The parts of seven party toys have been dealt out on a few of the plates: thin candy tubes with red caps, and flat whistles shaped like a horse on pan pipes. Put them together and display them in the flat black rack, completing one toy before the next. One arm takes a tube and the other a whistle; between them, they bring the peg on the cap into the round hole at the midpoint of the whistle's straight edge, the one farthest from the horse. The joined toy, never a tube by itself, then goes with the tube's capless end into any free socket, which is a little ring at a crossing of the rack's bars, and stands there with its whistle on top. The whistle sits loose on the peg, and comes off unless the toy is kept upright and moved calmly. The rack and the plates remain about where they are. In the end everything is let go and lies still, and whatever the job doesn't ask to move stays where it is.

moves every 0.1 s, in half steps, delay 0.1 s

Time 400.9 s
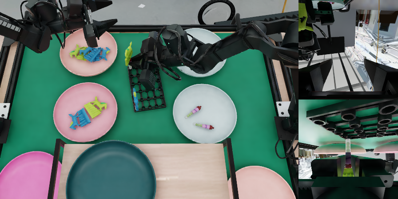C567 R485676356410542513485498401010 L477642382596501528473499596067

R496502499
R499506498
R500508500
R500506500
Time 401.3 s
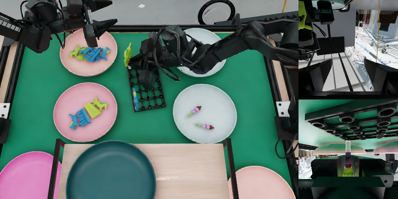C567 R485677356410542513485498401010 L477642382596501528473499596067

hold
hold
hold
R501500502500502500516
R500500500500500500516
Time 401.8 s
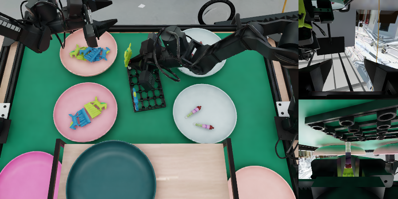C567 R485677356410542513485498401011 L477642382596501528473499596067

R500500500498500499513
hold
hold
hold
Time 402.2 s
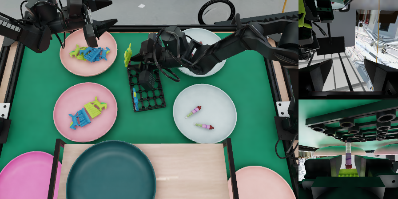C567 R485677356411543513485498401024 L477642382596501528473499596067

hold
R509494498
R517490499
R520492498
R518492497
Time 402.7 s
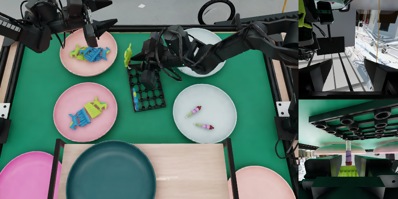C567 R487675356411543513484498401024 L477642382596501528473499596067

R516494496
R513494498
R518490497
R525488495
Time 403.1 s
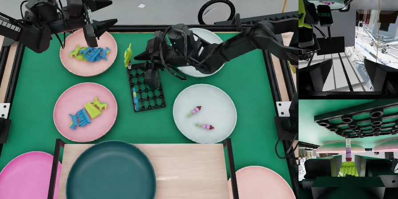C567 R490674355410542513484497401024 L477642382596501528473499596067

R526486495
R525486495
R516492496
R511496499
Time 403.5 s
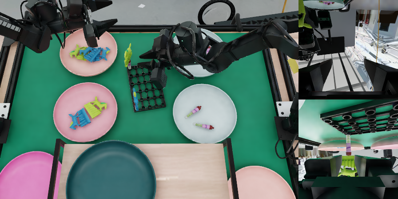C567 R495670355410542513484497401024 L477642382596501528473499596067

R504500499
hold
hold
hold
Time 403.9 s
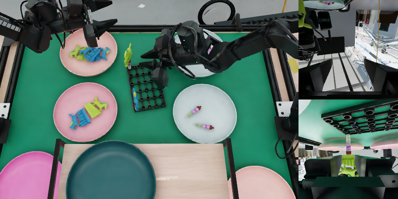C567 R495670354410543513484497401024 L477642382596501528473499596067

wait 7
R511502493490510497500 L496506499489490501500
R519504487479518494500 L492514500479480502500
R524504484473524494500 L489516495472476502500
R524502484473524494500 L489514495472476502500
R526504485473526492500 L489514497472476502500
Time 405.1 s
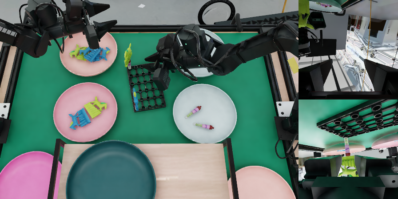C567 R499670352414548519470483406024 L475644381591509541458514590067

R526504483473526492500 L487516496472476502500
R527504485473524494500 L487516494472476502500
R526504485473524494500 L487514494472476502500
R526504485473524492500 L487516494472476504500
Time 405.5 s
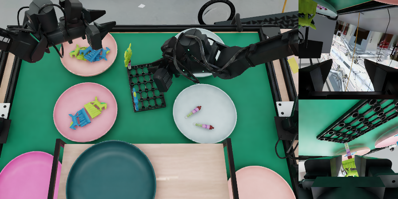C567 R504670348421556523454469417024 L473647380583520553444528578067

R526502483475526492500 L487514494472476502500
R526502483475524494500 L487514494472476502500
R526502483473524494500 L487512494472476502500
R526502483473524492500 L487514496474476503500
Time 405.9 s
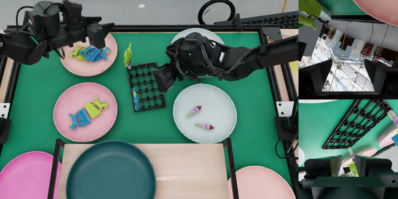C567 R509671345428564526439458433024 L470650379572533561431540560067

R526502485473526492500 L487514494474476503500
R524502484473526494500 L485514493472476502500
R526502485473524494500 L486514492472476502500
R526500485475524494500 L487514494472476502500
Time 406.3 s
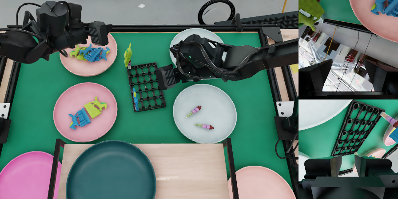C567 R514671342436573525426451454024 L467653377560546565421547539067

R524500482475524492500 L487514494472476502500
R524502484475524492500 L488514492472476502500
R526500485473526494500 L488514492474476503500
R526502483473526494500 L488514492474476503500
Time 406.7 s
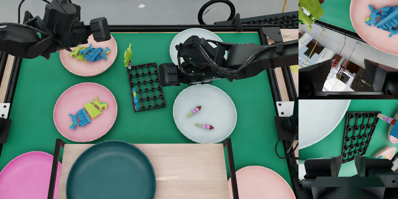C567 R519671338444580523417449476024 L465656376548560565415551516067

R524502482473524494500 L488514492472476502500
R524504482473524492500 L488516492472478502500
R524502482475524492500 L488514492472476502500
R526500483475524492500 L488514492474476503500
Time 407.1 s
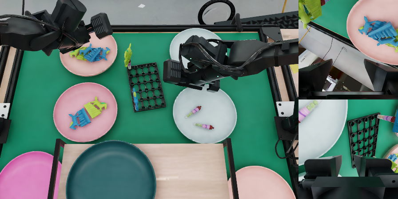C567 R524671335452586517413451500024 L462659374536572559413549492067

R526502483473524492500 L488516492474476503500
R525502480473524494500 L490516493472478502500
R525502480473524494500 L490514493472476504500
R524502482473526494500 L488516492472476504500
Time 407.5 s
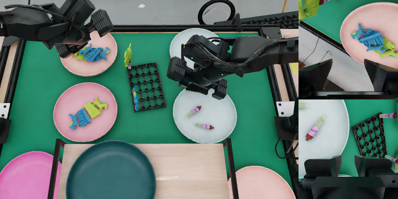C567 R529671331458590509413457523024 L460662372524583549416543469067

R524504482473526492500 L488516492474476503500
R522504482475524492500 L490516493474476503500
R522504482477524493500 L492516491474478503500
R514502488484514497500 L495510494483486501500
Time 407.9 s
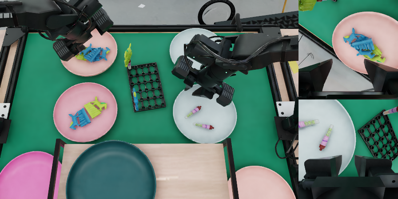C567 R534672327463593500417467545024 L457665370515592537422534448067

R514502489485514495500 L495510494485488502500
R516502490483516495500 L495510496483486501500
R516504488483516495500 L495510494483484501500
R514504489485514495500 L495510496483484501500
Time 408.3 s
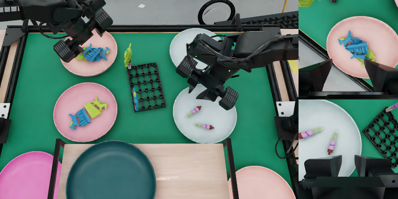C567 R537672325466594494422475557024 L456666370510595528427526437067

R512504489487512496500 L495510496485488502500
R514504489487512496500 L495508496487488502500
R511504491489512497500 L497508497487488500500
R509504492490512497500 L499508498489490501500
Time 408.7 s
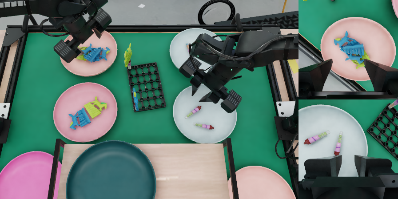C567 R539673323467594488426482565024 L455668369507598519433519429067

R509506492490510497500 L499508498489492501500
R509506492490508497500 L499506498489492501500
R509504492490508497500 L499506498492492500500
R506502493492508498500 L499506498492492500500
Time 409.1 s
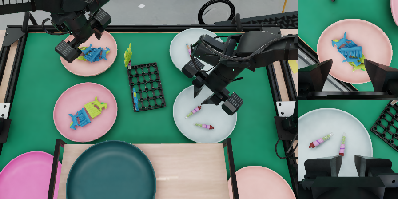C567 R540674321468593484430488570024 L455669368505599513437514424067

R506504495492508498500 L498504499491492502500
R505504497494506498500 L500502500494496500500
R503504497494506498500 L500504500496496501500
R504506495492508498500 L501506498494494500500
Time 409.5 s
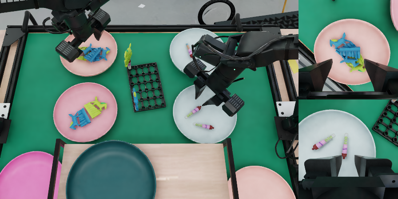C567 R541674321468593482433491574024 L455670368504599509440510421067

R504508495490508497500 L501506498491492502500
R502508494490508497500 L500506500491492502500
R502508494492508498500 L498506499491492502500
R504510495492508498500 L500506500492492500500
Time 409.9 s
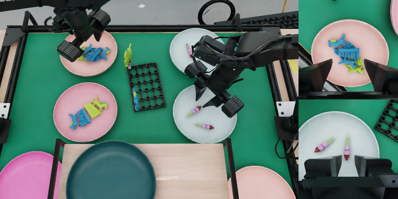C567 R542675319468592478437497578024 L455671368503600503444504417067

R501508496494506498500 L501504498494494500500
hold
hold
hold
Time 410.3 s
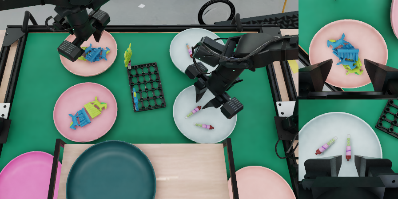C567 R542676319468592477439499580024 L454672368503600501446502416067

hold
R499506498 L500508500
R497512497 L500516500
R496514499 L500516500
R496512499 L500514500
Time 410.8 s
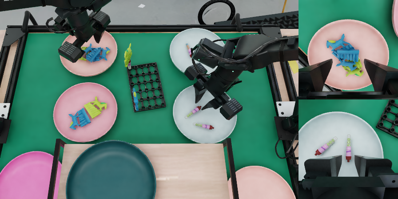C567 R541678319468592477439499580024 L454674368503600501446502416067

R494510498 L502514501
R497512497 L500514500
R496510499 L500512500
R496510499 L501510498
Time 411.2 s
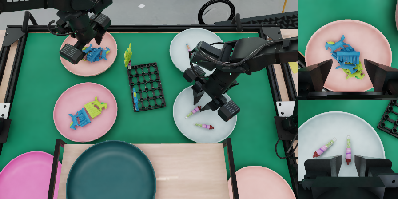C567 R540680318468592477439499580024 L455676368503600501446502416067

R496508499 L500510500
R497508497 L500510500
R499508498 L500510500
R498508499 L500510500
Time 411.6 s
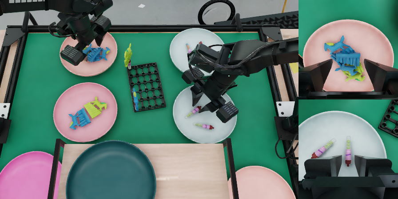C567 R540682317468592477439499579024 L455678368503600501446502416067

R498506499 L500506500
R498506499 L500506500
R498508499 L498508499
R499510498 L500510500
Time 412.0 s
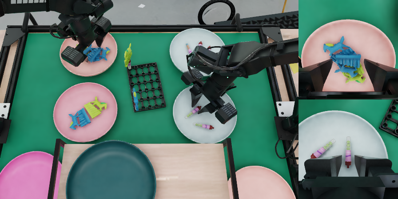C567 R539683317469592477439499580024 L455680368503600501446502416067

R497508497 L500510500
R498508499 L500510500
R498506499 L500508500
L498504499
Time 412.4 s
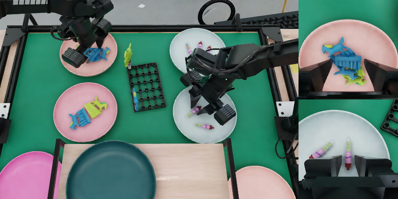C567 R539684317468592477439499580024 L455681368503600501446502416067

hold
hold
hold
R500502500498500499476 L500500500500500500460
